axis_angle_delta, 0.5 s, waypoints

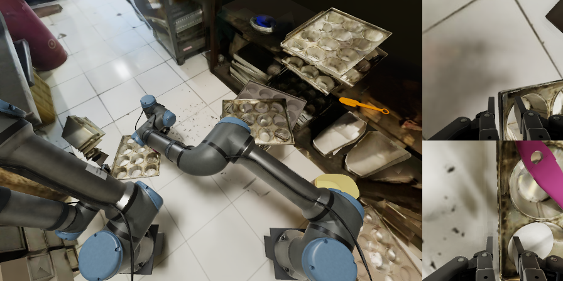R 581 345 36, -14 3 -99, -13 99 5, 23. L 282 542 125, 15 18 -97, 98 12 17, 24. Camera 76 1 1005, 45 2 -89, 3 -100 -1

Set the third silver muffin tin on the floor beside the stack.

right position: 1.1 -15.4 13.0; rotation: 0.12 -0.51 -0.85 7.2; gripper: 2.4
left position: 7.2 -7.7 10.6; rotation: -0.17 0.06 -0.98 17.1
